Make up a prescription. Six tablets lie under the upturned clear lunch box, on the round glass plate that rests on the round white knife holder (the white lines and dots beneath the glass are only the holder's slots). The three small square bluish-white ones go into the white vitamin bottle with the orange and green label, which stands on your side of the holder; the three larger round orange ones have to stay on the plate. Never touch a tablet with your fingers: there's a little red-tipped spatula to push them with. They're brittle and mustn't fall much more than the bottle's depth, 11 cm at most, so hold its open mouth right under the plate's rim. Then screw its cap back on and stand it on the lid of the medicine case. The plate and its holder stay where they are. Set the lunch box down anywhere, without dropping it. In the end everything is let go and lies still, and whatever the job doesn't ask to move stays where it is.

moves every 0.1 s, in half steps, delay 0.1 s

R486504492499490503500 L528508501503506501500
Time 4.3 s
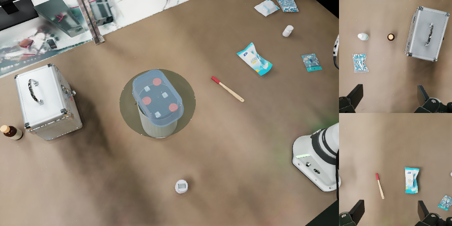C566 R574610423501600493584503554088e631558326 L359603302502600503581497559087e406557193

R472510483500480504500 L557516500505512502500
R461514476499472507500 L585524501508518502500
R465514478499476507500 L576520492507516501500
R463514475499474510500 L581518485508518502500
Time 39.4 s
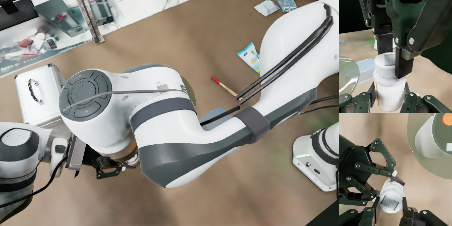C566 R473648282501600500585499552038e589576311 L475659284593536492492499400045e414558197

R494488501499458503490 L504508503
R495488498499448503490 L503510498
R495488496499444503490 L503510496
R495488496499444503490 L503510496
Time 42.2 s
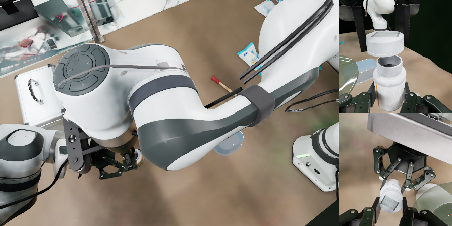C566 R473641285501600498469502595038e589577316 L476661284593536492491500400045e414559198

R502484495 L493492499
R503490494 L493494499
R502496492 L495496498
R502500492 L495496498
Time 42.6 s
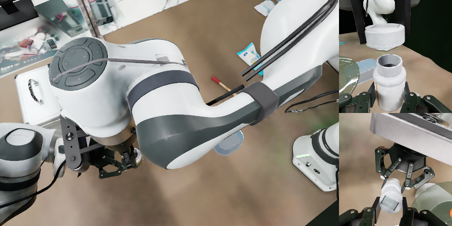C566 R473638285501600498469502595038e589577316 L476661284593536492491501400045e414559198

R503502494 L495496498
R503502494 L495496498
R503502494 L495496498
R503502494 L495496498
R503502494 L496496497
R502502495 L498496497
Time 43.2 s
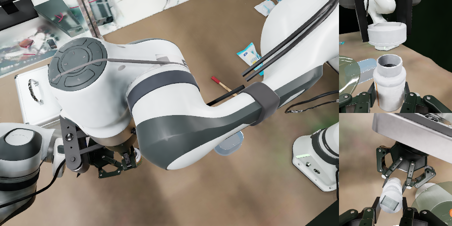C566 R473638285501600499469502595038e589577315 L475661285593536492492500400045e414558198

R501504497 L500496496
L500498496
L500498496
L500500496
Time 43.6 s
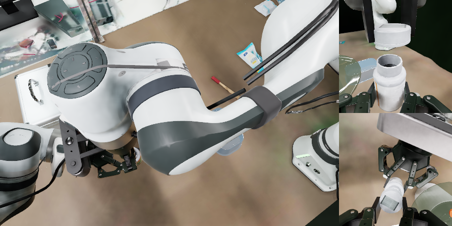C566 R473638284501600500468501595038e588577315 L475661285593537492492500400045e414558197

L500500496
L500500496
L500500496
L500500496
L501500497
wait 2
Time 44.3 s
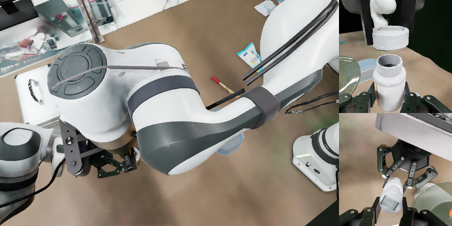C566 R473639284501600500468500595038e589577316 L475660284593536492492500400045e414558197

hold
R520500523500506500490
R536500549500512500490
R553500571500518500490
R549496560499518503490
R558494559499520503490
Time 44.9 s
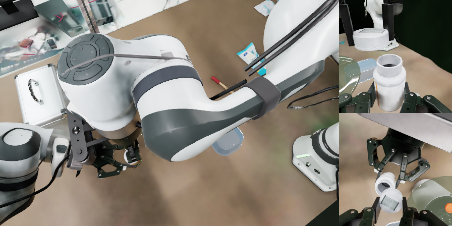C566 R477640293502600500472500596038e593575318 L475660284593536492492500400045e414558197

R564494558499522503490
R570496564499524503490
R559496552499520503490
R561496556499520503490
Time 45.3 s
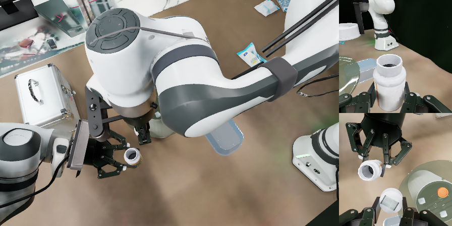C566 R484640302502600500480501598038e601569320 L475660284593536492492500400045e414558197

R562496557499522503490
R565496567499522503490
R553494555500518504490
R555494559500518504490
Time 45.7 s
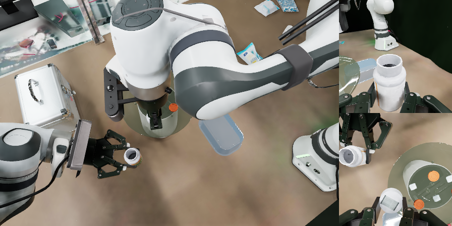C566 R491640311503600500489501599038e609564319 L475660284593536492492500400045e414558197

R556494560500520504490
R561494569500522504490
R548492558501518506490
R551494563501520506490
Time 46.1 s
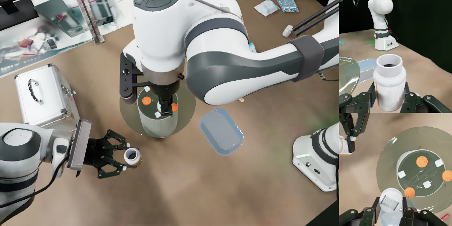C566 R498641319503600500495501600038e615560316 L475660284593536492492500400045e414558197

R553498567499522507490
R560502574499524507490
R548498562499518507490
R548502562502518508490
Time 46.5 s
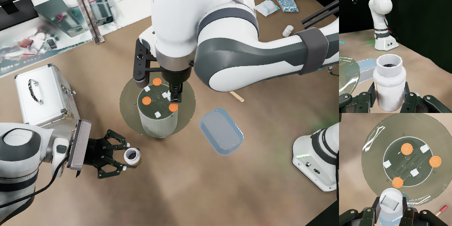C566 R506643330504600499505501600038e621558312 L475660284593536492492500400045e414558197

R548508562502520508490
R554514568500522509490
R543508556500518509490
R543514556500518509490
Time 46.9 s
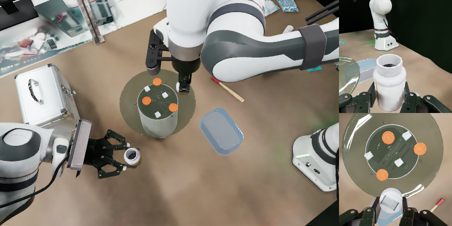C566 R513647339504600500512500599038e624556309 L475660284593536492492500400045e414558197

R543518556500520509490
R546528562500522509490
R537518550500518509490
R537526550500516509490
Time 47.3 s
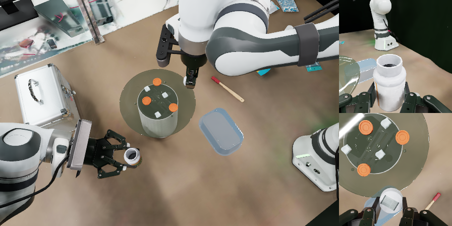C566 R519653347504600500520499598038e626556308 L475660284593536492492500400045e414558197

R536532549500516509490
R539540554500518509490
R531528544500516509490
R529534544500516509490
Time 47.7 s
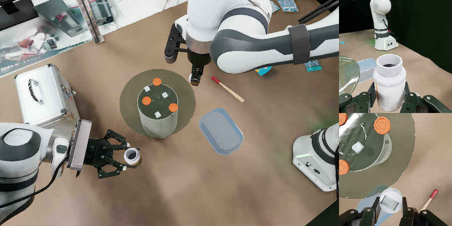C566 R524661353505600500525499597038e626556309 L475660284593536492492500400045e414558197

R526542543500516509490
R528554546500516509490
R520544539500514509490
R518552540500514509490
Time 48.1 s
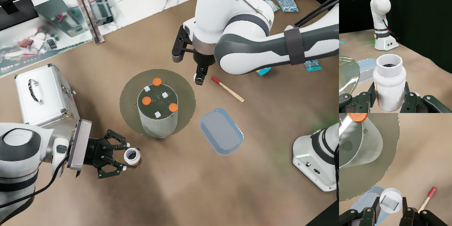C566 R529669358504600499530499595038e626556310 L475660284593536492492500400045e414558197

R514560542499514507490
R517570548501514506490
R513558543501514506490
R511562544501514506490
